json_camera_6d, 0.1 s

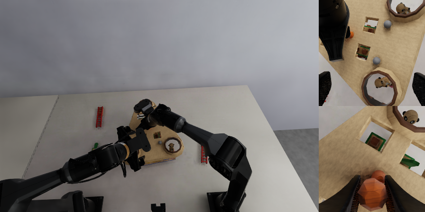R -58 81 816, -30 24 93, 77 -52 38, 28. L -90 154 651, 24 8 97, 42 89 -18, 99. Camera 887, -3 -62 -79
{"right": {"position": [-0.058, 0.081, 0.816], "rotation": [-0.567, -0.823, 0.031, 0.769, -0.516, 0.378], "gripper": 0.028}, "left": {"position": [-0.090, 0.154, 0.651], "rotation": [0.875, -0.448, -0.185, 0.419, 0.891, -0.177], "gripper": 0.099}}

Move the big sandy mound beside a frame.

{"right": {"position": [-0.059, 0.088, 0.825], "rotation": [-0.566, -0.824, 0.025, 0.769, -0.517, 0.377], "gripper": 0.000}, "left": {"position": [-0.090, 0.154, 0.651], "rotation": [0.874, -0.449, -0.184, 0.419, 0.890, -0.178], "gripper": 0.099}}
